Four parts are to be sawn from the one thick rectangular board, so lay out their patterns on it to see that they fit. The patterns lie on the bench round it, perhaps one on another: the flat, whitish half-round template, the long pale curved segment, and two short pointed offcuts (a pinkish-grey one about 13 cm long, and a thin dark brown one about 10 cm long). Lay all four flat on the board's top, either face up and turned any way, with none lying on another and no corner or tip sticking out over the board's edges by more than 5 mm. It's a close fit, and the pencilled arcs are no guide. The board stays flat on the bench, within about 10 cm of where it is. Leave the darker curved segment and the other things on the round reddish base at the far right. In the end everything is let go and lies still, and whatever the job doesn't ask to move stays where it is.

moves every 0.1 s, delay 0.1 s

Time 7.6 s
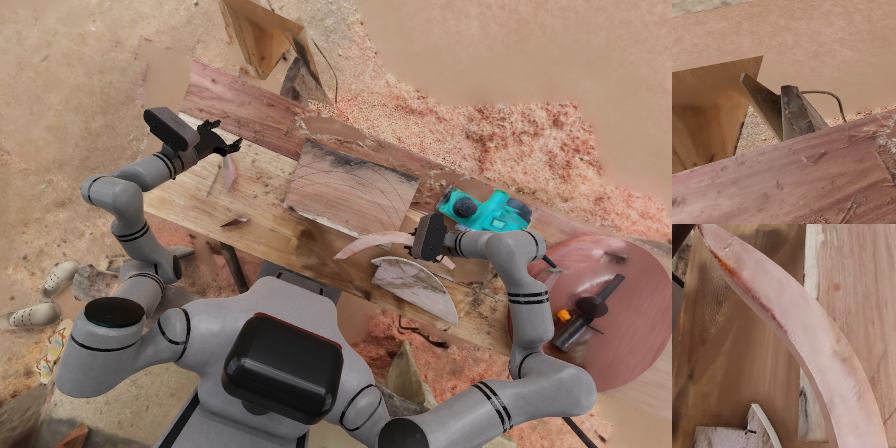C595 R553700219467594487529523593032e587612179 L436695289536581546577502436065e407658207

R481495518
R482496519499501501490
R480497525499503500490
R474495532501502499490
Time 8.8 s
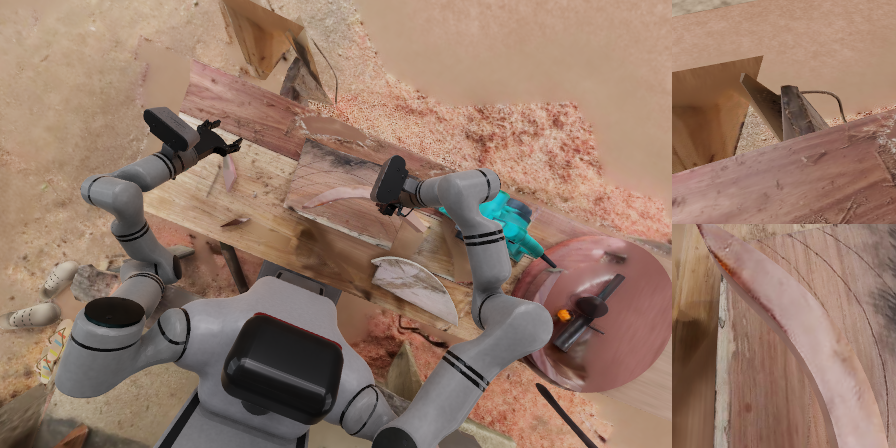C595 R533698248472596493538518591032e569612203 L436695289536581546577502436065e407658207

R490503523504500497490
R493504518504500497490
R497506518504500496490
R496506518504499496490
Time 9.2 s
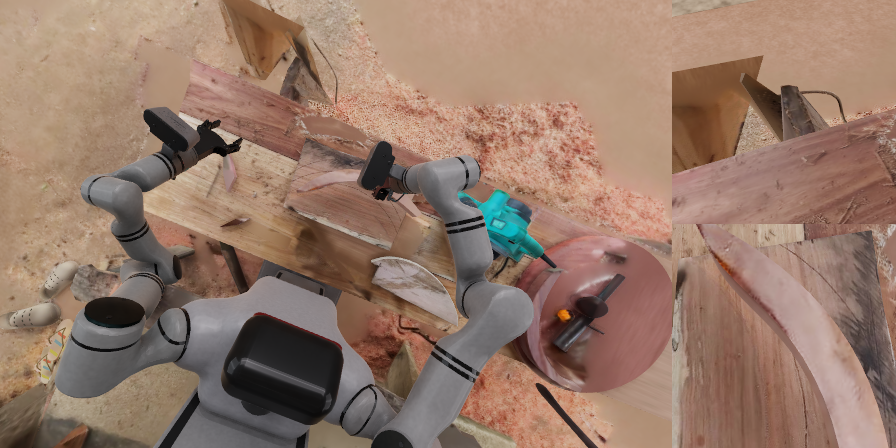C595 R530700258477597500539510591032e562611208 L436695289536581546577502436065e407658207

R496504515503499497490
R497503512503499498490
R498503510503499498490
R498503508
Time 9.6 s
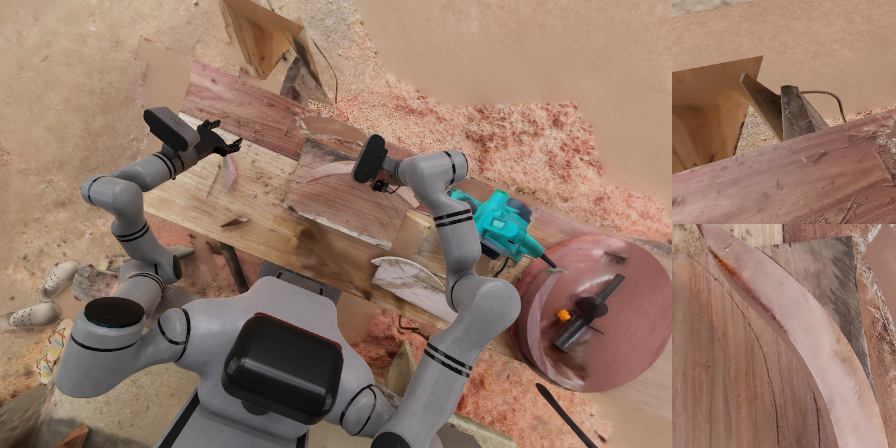C595 R530702263481598504539504592032e558612210 L436695289536581546577502436065e407658207

R497502508501500499490
R497501508502500499490
R497501507502499498490
R499502506
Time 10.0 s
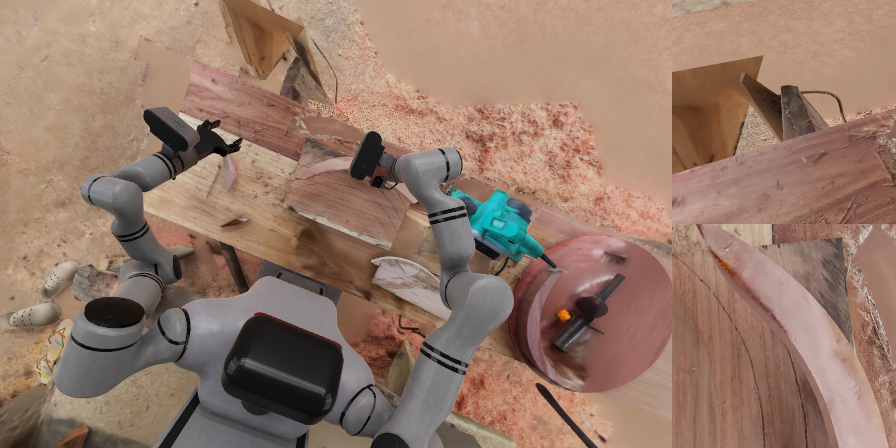C595 R529703266483598505539501592032e556612211 L436695289536581546577502436065e407658207

R498501504
R498500502
R498499501
R498499501
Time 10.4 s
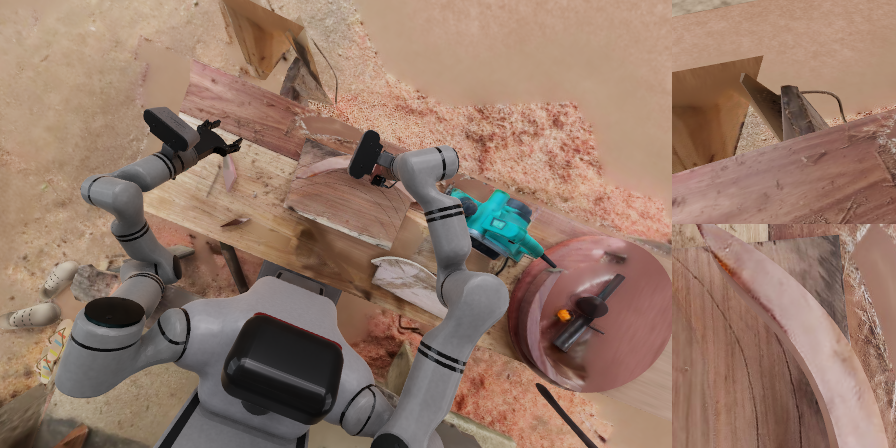C595 R529703267484599506538501592032e555612212 L436695289536581546577502436065e407658207

R498499501
hold
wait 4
R499506503
R499512504
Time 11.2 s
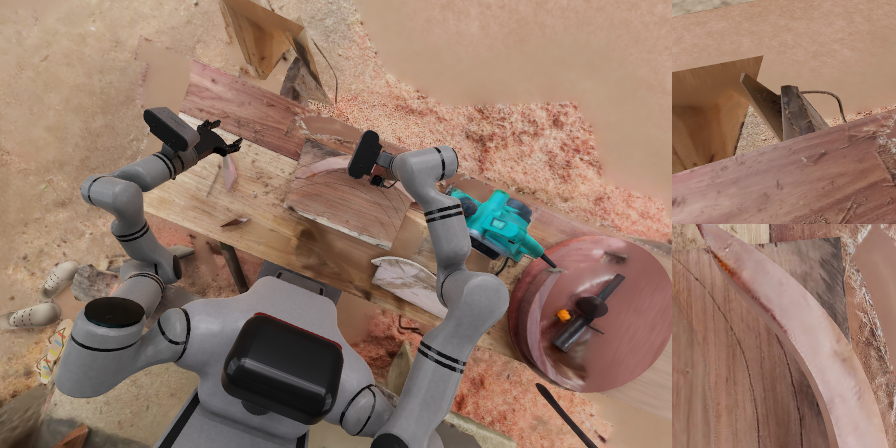C595 R529703267484599506538500592032e554612212 L436695289536581546577502436065e407658207

R498513502
R497511500
R498508499
R499507499
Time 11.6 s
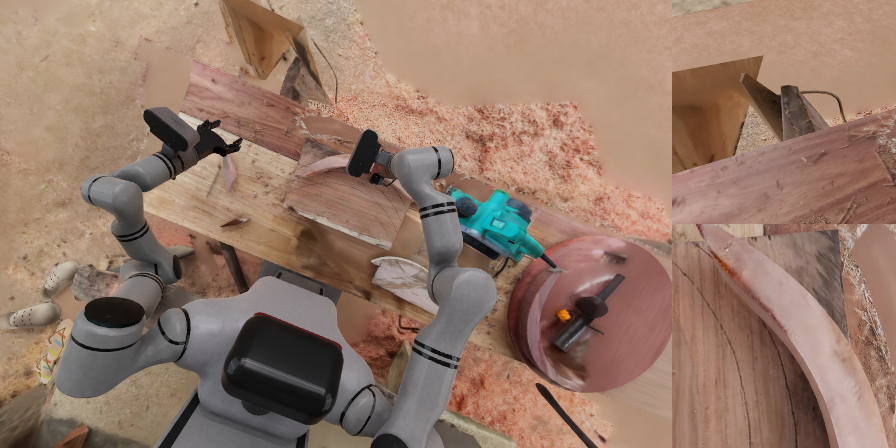C595 R529707268484599506538500592032e551614213 L436695289536581546577502436065e407658207

R501505499500500500522
R500503499500501500522
R500501499500500500519
R502501499
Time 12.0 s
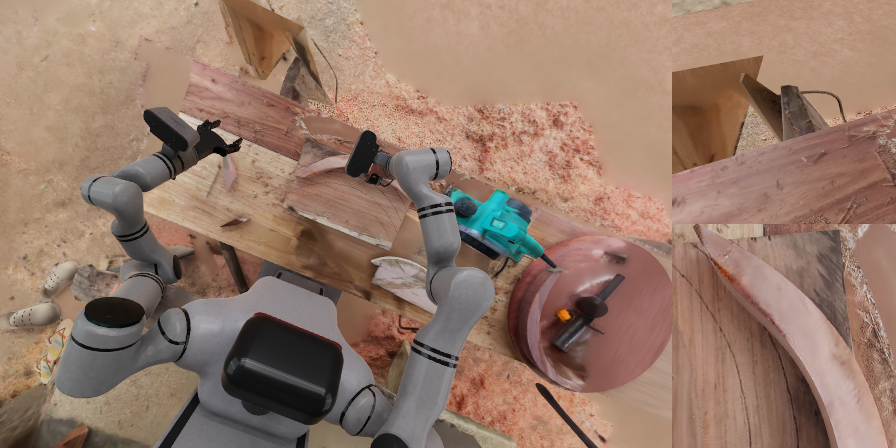C595 R528709268484598507539500592050e551615212 L436695289536581546577502436065e407658207

R502501499
R502502499
R502502499
R501496498
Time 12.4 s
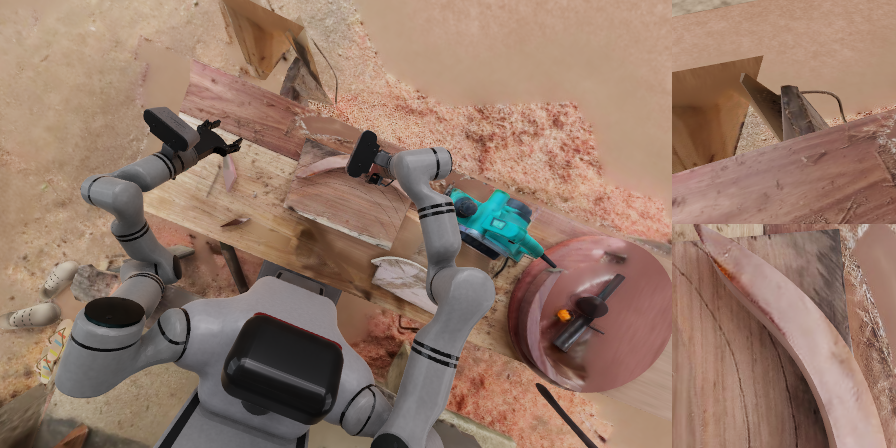C595 R528709268484598507538500592052e551615212 L436695289536581546577502436065e407658207

R500491498
R502471499500500500513
R502454499500500500513
R502444501500500499508
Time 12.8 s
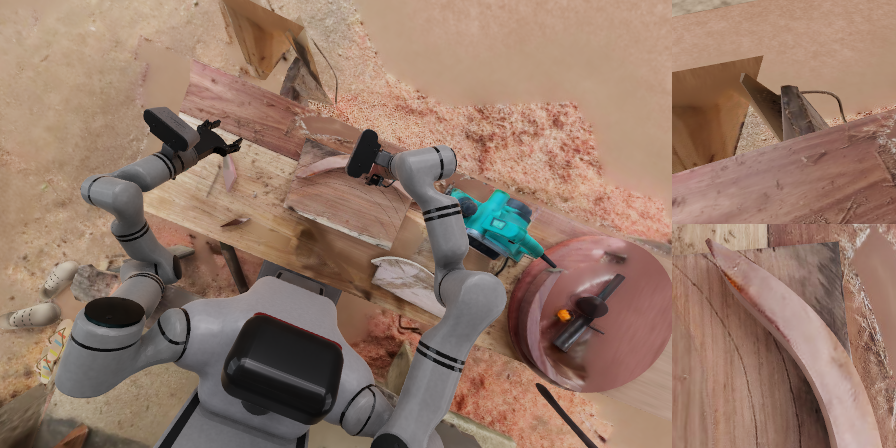C595 R528701268483598507539500592059e554611212 L436695289536581546577502436065e407658207

R503444500
R502466501
R502489501
R501501498
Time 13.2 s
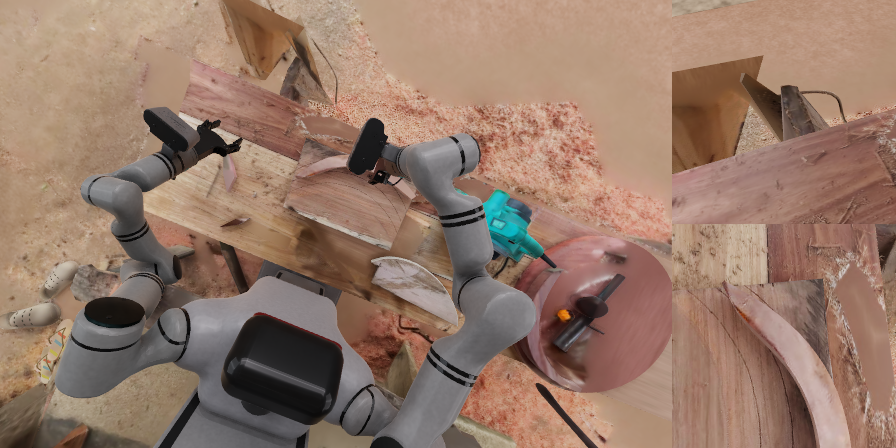C595 R528684268484598507539500592064e557601213 L436695289536581546577502436065e407658207

R501501498
R501502498
R501502498
R501502499
R501501499
R501501499
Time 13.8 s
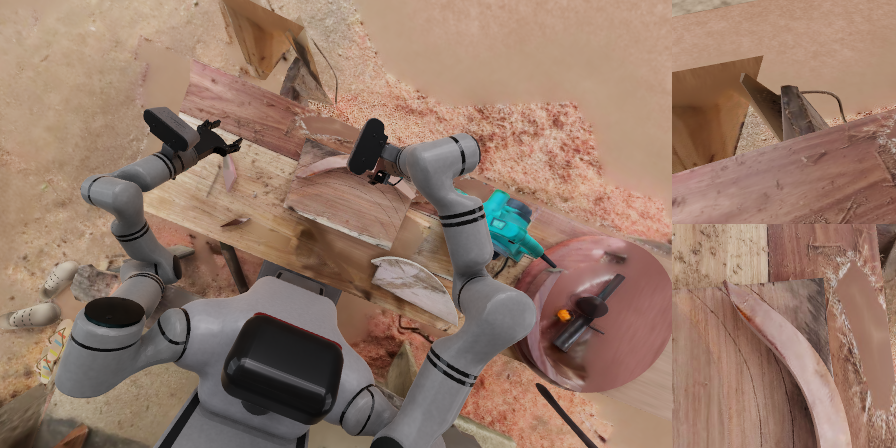C595 R528684268484598507539500592064e557601213 L436695289536581546577502436065e407658207

R501501498
R501501498
R501502498
R501502498
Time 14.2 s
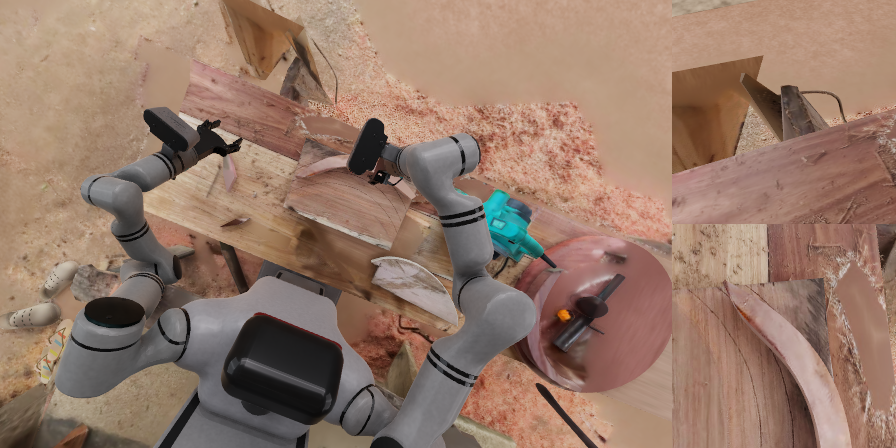C595 R528684268484598507539500592064e558601212 L436695289536581546577502436065e407658207

R508505487498500501500
R516508475495500501500
R522510469493502500500
R520510468493503499500
R519510469494503499500
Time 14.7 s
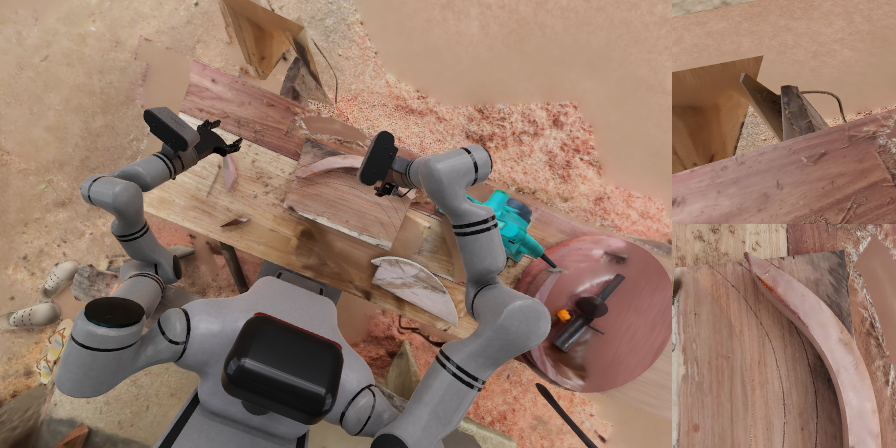C595 R534686259484599501540506592064e564603209 L436695289536581546577502436065e407658207

R520510468494503499500
R520510467494503499500
R520510466493504498500
R520510466494504498500
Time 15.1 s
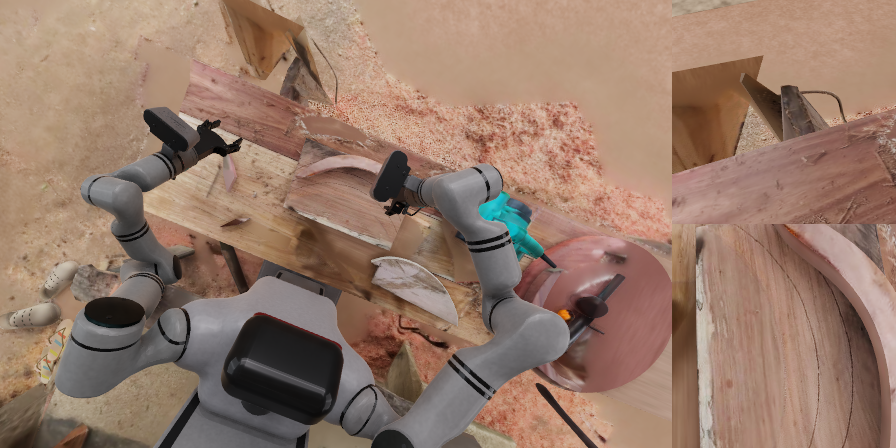C595 R541690247485599494544512589064e571604203 L436695289536581546577502436065e407658207

R519510467495503498500
R520510467495503498500
R520510467495503497500
R520510466495504497500
